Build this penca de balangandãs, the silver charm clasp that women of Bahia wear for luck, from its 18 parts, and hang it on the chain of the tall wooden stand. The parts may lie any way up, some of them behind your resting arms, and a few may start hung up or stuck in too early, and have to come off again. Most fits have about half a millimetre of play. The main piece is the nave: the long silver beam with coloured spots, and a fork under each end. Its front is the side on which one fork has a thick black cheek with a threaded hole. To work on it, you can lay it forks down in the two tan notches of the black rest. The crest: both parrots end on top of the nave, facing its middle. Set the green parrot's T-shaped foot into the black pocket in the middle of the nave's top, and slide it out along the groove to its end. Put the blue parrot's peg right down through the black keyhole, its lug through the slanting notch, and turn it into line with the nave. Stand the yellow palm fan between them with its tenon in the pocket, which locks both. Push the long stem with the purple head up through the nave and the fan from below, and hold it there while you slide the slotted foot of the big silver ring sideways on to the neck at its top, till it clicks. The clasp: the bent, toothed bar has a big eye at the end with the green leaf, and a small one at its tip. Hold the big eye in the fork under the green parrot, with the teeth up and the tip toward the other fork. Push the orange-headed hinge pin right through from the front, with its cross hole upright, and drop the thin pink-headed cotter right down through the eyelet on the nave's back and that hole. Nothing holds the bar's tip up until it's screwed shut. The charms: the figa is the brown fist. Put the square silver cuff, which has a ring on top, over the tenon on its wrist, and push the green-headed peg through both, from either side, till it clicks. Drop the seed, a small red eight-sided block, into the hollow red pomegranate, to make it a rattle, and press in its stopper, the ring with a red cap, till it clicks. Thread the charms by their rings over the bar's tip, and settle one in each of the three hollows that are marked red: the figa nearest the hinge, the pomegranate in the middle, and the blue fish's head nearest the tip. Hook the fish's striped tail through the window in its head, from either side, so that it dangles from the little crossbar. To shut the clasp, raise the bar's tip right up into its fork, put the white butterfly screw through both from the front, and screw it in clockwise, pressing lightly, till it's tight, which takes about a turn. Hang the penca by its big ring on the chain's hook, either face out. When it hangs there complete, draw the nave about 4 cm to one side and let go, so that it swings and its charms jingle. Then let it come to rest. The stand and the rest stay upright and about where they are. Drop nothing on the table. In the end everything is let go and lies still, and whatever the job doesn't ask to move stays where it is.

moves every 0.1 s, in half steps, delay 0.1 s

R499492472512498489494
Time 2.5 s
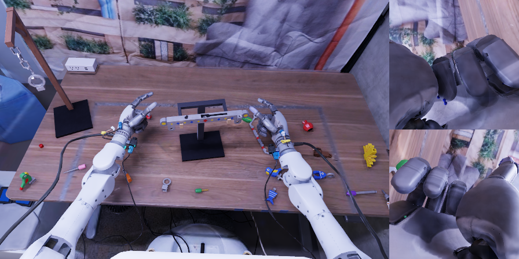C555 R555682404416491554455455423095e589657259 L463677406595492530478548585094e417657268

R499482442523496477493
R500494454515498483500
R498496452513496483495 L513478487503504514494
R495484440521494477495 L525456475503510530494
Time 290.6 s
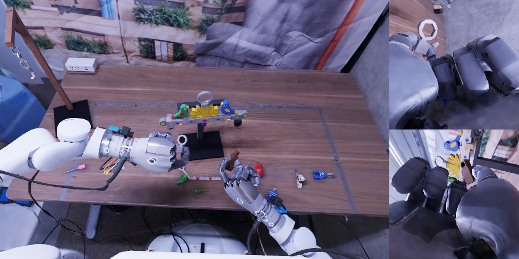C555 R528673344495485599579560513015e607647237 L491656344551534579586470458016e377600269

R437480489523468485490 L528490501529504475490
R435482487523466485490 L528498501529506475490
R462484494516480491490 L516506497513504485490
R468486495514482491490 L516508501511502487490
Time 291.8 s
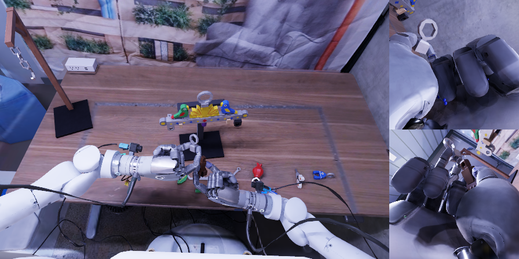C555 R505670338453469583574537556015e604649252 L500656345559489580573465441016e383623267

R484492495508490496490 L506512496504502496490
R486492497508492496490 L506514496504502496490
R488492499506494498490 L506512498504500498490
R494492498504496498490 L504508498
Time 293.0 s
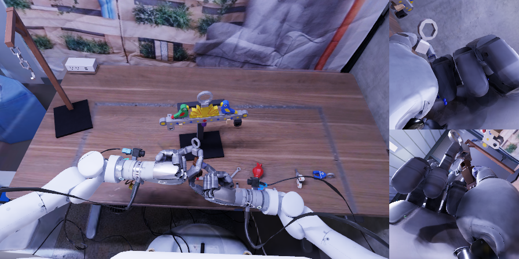C555 R502669337447467578572533562015e603649254 L501659344559485579572465440016e385627267

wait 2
L498500496502502504490
L496502492504504508490
L496502492502504506490
L498500496
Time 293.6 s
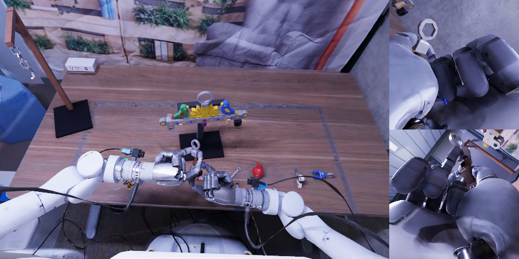C555 R502669337447467578572532562015e603649254 L501660343561485578572468438016e385626267

L500500498
L500502498
hold
L500504496
L500504496
L500506496e498492508
L502508494e498494508
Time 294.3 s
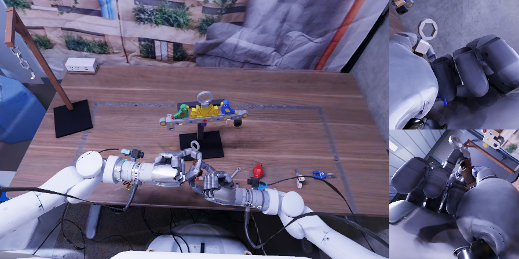C555 R502669337447467578572532562015e603648254 L501660342561485578572468438016e385626267

L500510494
L500514494
L500516492
L500518490
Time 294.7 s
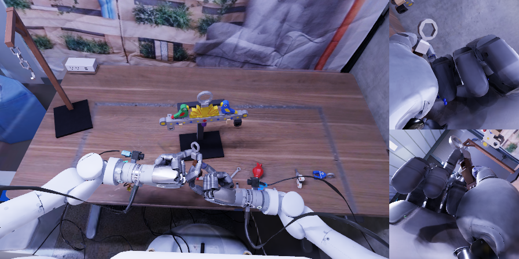C555 R501669337447467578571532562015e603648254 L501661342561484578571468438016e385626268

L499522488
R502498502 L501522488
R502496504 L501522488
R502494504 L499520488
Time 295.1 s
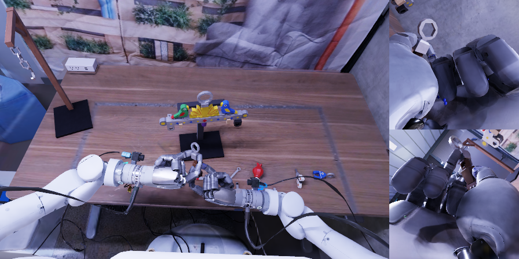C555 R502670336447468578572532562015e603648254 L501661341560483578572468438016e385626267

R500494502 L499520488
R500494502 L499520488
R500494502 L499520488
R500494502 L499520488
R500496502 L499520488
R500496502 L499520488
R500496502 L499520488
R500496502 L499520488
L499520488
L499522488
L501522488
L501522488
L499522486
L499522486
L500516490
L500510494498502502490
L500504498
L500500500
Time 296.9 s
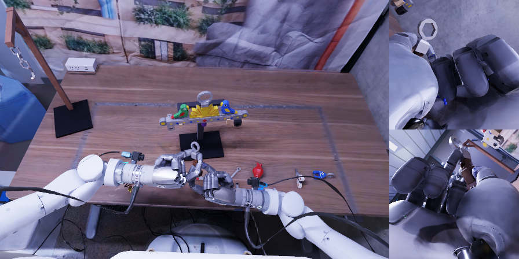C555 R502669337447467578571532562015e603648255 L501661342560483578571468438016e385626267

R500504498 L500496502500500502490
R500508496 L498494504
R500510496
R500512496
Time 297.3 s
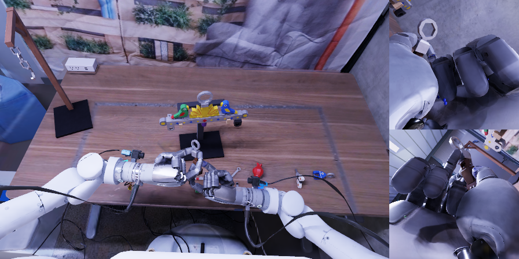C555 R502668337448466578571533562015e603648255 L501659342560483578572468438016e385626268

R500512496
R500512496
R500510496
R500508496
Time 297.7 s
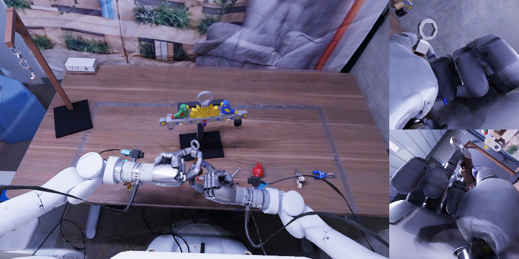C555 R502668337448466578571532562015e603648255 L501660343560483578572468438016e385625268

R500506496
R498506496
R498504496
hold
hold
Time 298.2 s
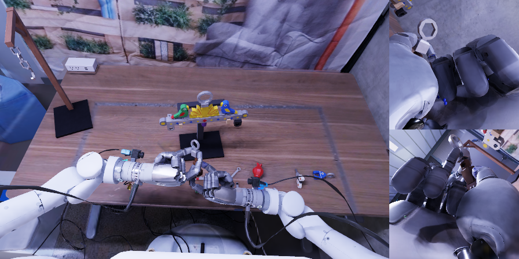C555 R502669337447467578572532562015e603648255 L501659343560483578572468438016e385626268

hold
L502496500504512500490
L504492502508524500490
L502494510506514500490
L503496512
hold
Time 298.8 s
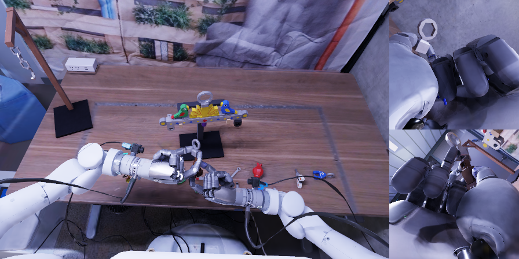C555 R502669337447467578572532562015e603648255 L501658342568481571565470430016e387627271

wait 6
L500504498
L500506496502502498490
L500506496
L500506496e498490510
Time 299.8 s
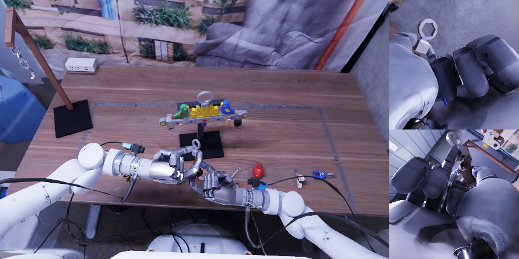C555 R502669337447467578572532562015e603648255 L501659343568480570564471429016e387628272

L500506494e497486512
L498508496
L498504498
L500502500500502500490
